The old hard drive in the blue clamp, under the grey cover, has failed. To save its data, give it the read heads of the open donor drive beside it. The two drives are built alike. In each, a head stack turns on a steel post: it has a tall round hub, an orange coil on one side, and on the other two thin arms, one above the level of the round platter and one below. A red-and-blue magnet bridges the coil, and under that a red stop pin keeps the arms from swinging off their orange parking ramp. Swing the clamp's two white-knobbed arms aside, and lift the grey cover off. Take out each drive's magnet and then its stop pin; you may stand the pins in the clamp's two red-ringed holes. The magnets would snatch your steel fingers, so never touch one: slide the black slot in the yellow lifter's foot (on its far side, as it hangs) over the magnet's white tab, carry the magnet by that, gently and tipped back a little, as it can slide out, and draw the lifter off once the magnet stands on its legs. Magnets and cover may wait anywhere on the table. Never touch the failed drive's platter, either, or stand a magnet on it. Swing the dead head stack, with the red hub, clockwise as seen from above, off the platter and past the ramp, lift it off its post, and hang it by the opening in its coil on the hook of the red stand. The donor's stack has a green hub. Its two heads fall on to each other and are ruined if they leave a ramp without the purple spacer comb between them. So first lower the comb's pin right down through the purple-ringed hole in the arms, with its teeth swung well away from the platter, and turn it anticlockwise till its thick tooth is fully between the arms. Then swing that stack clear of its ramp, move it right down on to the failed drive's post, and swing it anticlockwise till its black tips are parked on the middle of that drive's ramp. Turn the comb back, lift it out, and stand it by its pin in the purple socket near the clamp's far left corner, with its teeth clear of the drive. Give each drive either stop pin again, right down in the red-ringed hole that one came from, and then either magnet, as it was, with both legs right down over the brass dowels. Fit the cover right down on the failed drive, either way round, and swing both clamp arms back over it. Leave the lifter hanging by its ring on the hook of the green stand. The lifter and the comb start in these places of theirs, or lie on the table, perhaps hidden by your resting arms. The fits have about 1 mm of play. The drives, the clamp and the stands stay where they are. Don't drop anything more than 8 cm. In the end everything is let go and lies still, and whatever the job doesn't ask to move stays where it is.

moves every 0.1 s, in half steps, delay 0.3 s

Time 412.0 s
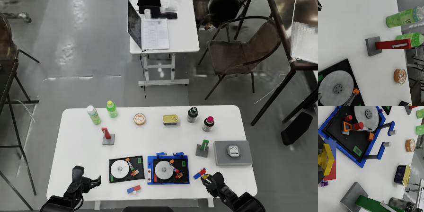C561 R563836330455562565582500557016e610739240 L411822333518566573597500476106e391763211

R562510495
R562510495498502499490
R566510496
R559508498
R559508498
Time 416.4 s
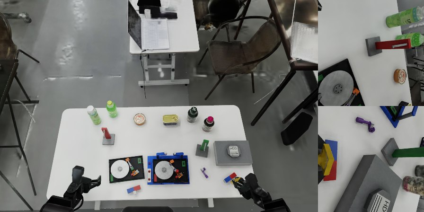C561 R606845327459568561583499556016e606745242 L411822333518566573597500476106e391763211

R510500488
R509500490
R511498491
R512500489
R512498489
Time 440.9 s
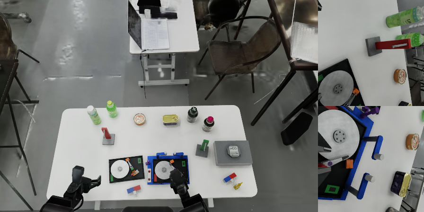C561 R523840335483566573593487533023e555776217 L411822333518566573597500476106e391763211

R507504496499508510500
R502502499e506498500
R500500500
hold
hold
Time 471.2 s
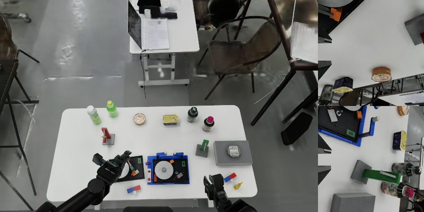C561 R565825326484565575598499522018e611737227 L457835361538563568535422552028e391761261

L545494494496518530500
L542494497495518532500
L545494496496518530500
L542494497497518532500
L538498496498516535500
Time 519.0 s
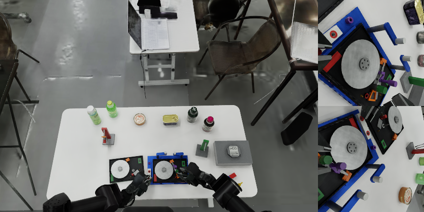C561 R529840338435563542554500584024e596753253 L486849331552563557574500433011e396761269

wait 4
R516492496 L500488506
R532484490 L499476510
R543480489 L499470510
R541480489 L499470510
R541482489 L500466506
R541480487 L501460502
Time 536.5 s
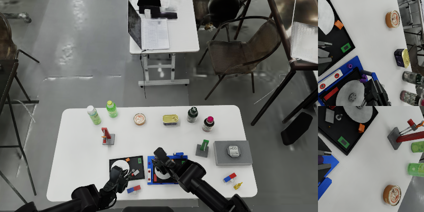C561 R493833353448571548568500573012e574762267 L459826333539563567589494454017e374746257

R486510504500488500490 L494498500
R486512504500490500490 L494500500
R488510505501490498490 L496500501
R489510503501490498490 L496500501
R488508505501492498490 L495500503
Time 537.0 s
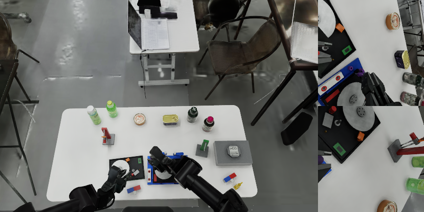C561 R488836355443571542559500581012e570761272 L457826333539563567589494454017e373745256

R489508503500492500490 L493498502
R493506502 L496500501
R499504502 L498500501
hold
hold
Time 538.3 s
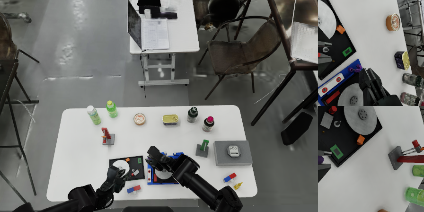C561 R485839355440571537553500585012e566761275 L456826333539563567589494454017e373745256

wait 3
R499506498
R499508498
R501508498
hold
hold
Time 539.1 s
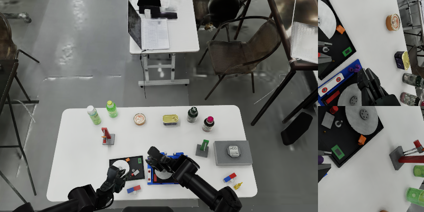C561 R485840355440571537553500585012e565761274 L456826333539563567589494454017e373745256

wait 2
R500506500
R500510500
R500514500
R500514500
R500510500501500498516
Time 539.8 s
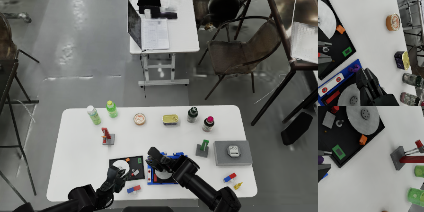C561 R485841355440571537553500585012e564761274 L456826333539563567589494454017e373745256

R500504500501500498516
R500500500500500500513
hold
hold
hold
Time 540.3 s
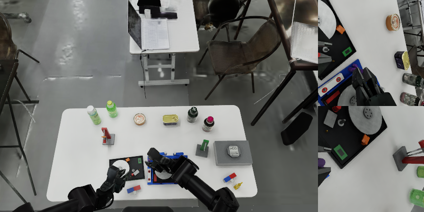C561 R484844355440571537552500585024e563762274 L456826333539563567589494454017e373745256

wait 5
R500470500
R500440500
R526452497502508501500
R554482486502516501500
R570508472499520498500
R566508471498520499500
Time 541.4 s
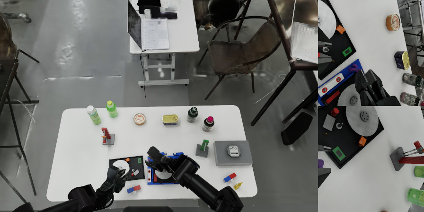C561 R485837355441571538554500584026e568761273 L456826333539563567589494454017e373745256

R566504473500520500500
R566506473500520500500
R566506471498520499500
R566504473500520500500
R561504476500520500500e529502448
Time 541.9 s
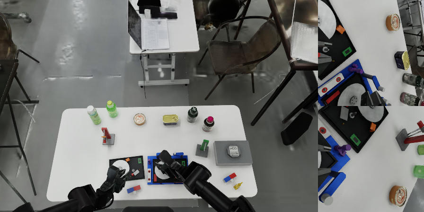C561 R502837350449571548568499574026e580761264 L456826333539563567589494454017e373745256

R536504481498512501500e514504465
R528504483498510501500
R530502488500510500500
R531502486500508500500
R524502488500508500500
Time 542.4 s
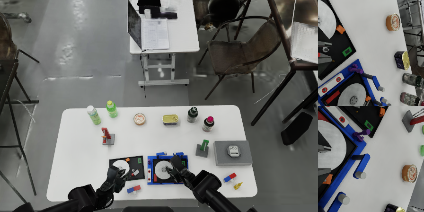C561 R516838345457571555578500562026e587761254 L456826333539563567589494454017e373745256

R519500491500506500500
R513500491500504500500
R514500496502504501500
R512500495502504501500
R512500493500506500500
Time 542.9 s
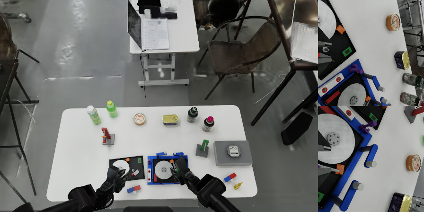C561 R522838342461572557582500557026e590760249 L456826333539563567589494454017e373745256

R510498494
R505500497
hold
hold
hold
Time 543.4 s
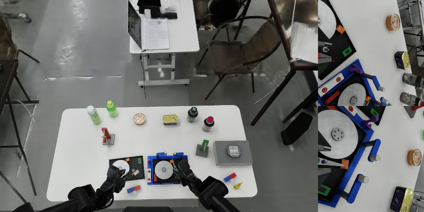C561 R526838341463571559584499554026e591759247 L456826333539563567589494454017e373745256

R498512499
R498524499
R499524498
R497522497
R498518499
R497518497
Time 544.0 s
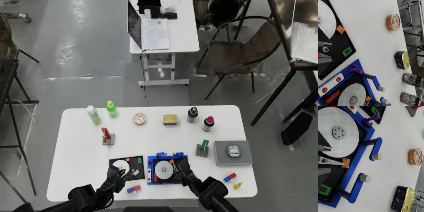C561 R526841342463571560584499554026e591760247 L456826333539563567589494454017e373745256

R498514499
R498514499
R498516499
R498510499
R496504499500500500474
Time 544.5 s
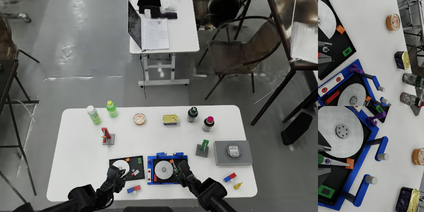C561 R526845342463571559584500554026e589761247 L456826333539563567589494454017e373745256

R498500501500500500474
R498500499500500500485
R498500499500500500485
R498500499500500500485
hold
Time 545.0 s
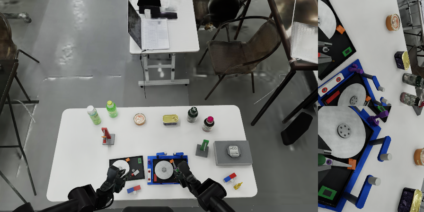C561 R526846341463571559584500554016e588762248 L456826333539563567589494454017e373745256

hold
hold
hold
R498500499500494500490
R498500499500486500490
R500500500500490500490
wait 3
R500500500500500500514
R500500500500500500510
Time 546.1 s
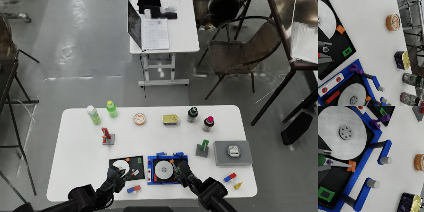C561 R526846341459571557581500558016e588761249 L456826333539563567589494454017e373745256

R500500500500500500508
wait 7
R500470500
R499440502
R526444491502498501516
R551468475502500501516
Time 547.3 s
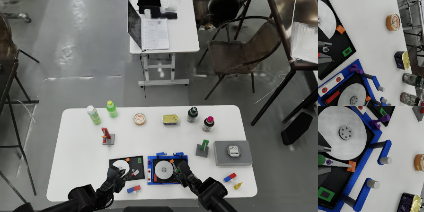C561 R526846341459572557581500558024e589761248 L456826333539563567589494454017e373745256

R568486459499500498511
R539492472
R538490475
R547484467
R565484460
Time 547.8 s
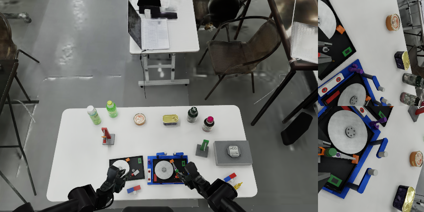C561 R534837337460572557581499558039e599753244 L456826333539563567589494454017e373745256

R541492474
R540494476500502500500
R550490470
R569492463
R570494466
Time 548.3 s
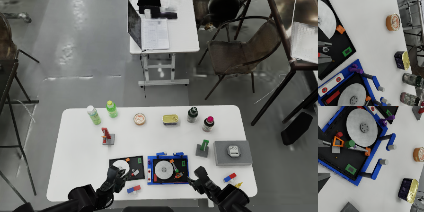C561 R545833330460571557581499558040e606745238 L456826333539563567589494454017e373745256

R571496470
R575500471
R574504473e516468482
R574504473e511472482
R574504473
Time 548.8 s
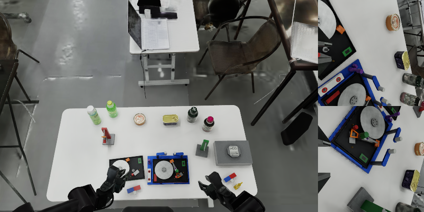C561 R561831324459570558582500558040e613735234 L456826333539563567589494454017e373745256

R549504481
R549504483
R557500481
R575504476
R547504482
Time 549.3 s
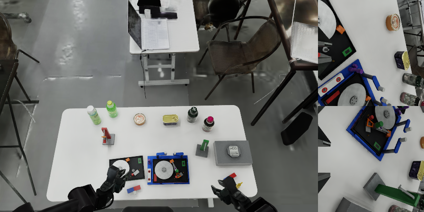C561 R576831318459571558582500558040e615728231 L456826333539563567589494454017e373745256

R546504484499502498500
R557500481
R575504476
R576510480
R573514485
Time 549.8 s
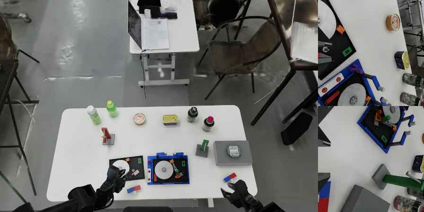C561 R590831314460571558582500557040e616725230 L456826333539563567589494454017e373745256

R563514491
R547518503
R534522512
R525520515
R523516515
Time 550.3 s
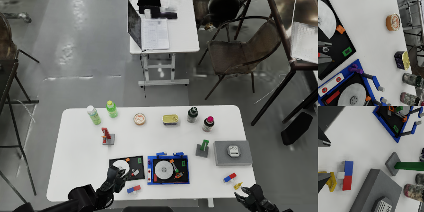C561 R607834310460572557582500557040e616727229 L456826333539563567589494454017e373745256

R518512511500502500500
R514508510
R510508507
R510508507
R511510505
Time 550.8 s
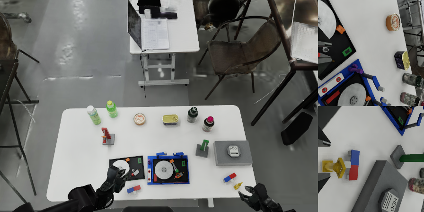C561 R612838313460571558582500557040e613735230 L456826333539563567589494454017e373745256

R510508507
R507504506
hold
hold
hold
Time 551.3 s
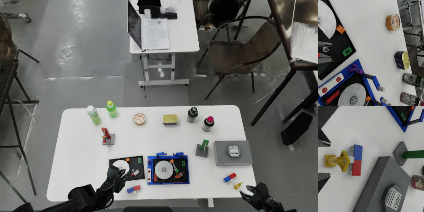C561 R615840314461572558583500557040e611738231 L456826333539563567589494454017e373745256

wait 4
R493512510
R486526521
R482530526
R485524523
R491514516
R493514510
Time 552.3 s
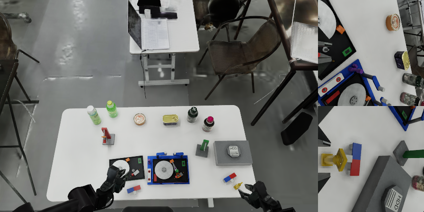C561 R614843316461572558582499557040e609742233 L456826333539563567589494454017e373745256

R493514509
R491514510
R493512509
R495510505
R495510505
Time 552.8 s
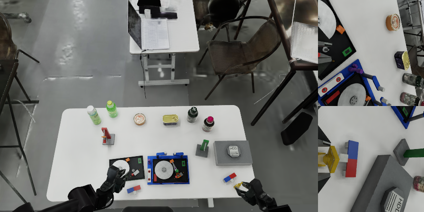C561 R611847320461571558582499557040e605747236 L456826333539563567589494454017e373745256

R494512507
R494510507
R497506503500502500461
R500502500500502500461
R499502498500500500473
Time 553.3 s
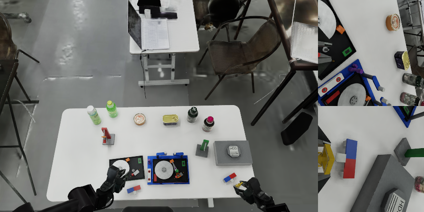C561 R610849322461571558582499557040e603750238 L456826333539563567589494454017e373745256

R499502498499500502486
R499502498500500500486
R500502500500500500486
hold
hold
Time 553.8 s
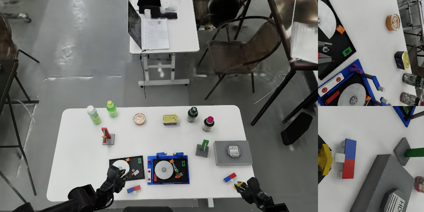C561 R610850322461571559583499556016e602750239 L456826333539563567589494454017e373745256

hold
hold
R501490498
R501478498
R494468500500510500490
R486466504500520500490
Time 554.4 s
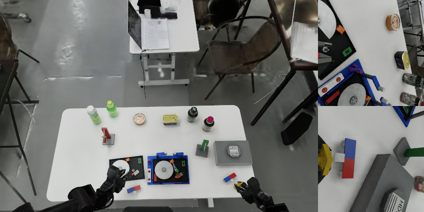C561 R610850322461571558583499556016e603750238 L456826333539563567589494454017e373745256

R481480501499512502490
R486494504
R492500512
R494496515
R499496510
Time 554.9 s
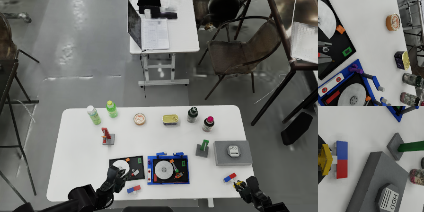C561 R608845323466571561587500549016e608743233 L456826333539563567589494454017e373745256

R501496504
R501498502
hold
hold
R499498502
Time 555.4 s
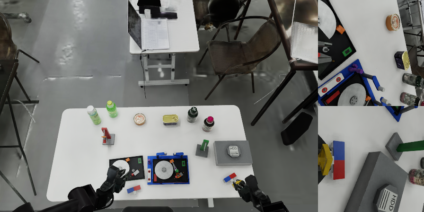C561 R607845324466571562588500548016e608743234 L456826333539563567589494454017e373745256

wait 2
R498498508
R495496511501500498490
R494498513
R492498512
R492500512
R491502510
R490502512
R490502512
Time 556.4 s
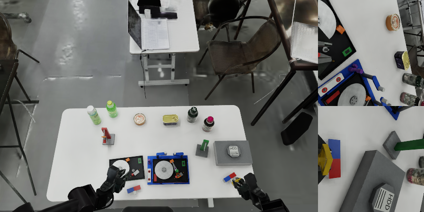C561 R606844327467571562588499548016e608743235 L456826333539563567589494454017e373745256

R492502512
R496502507
hold
hold
hold
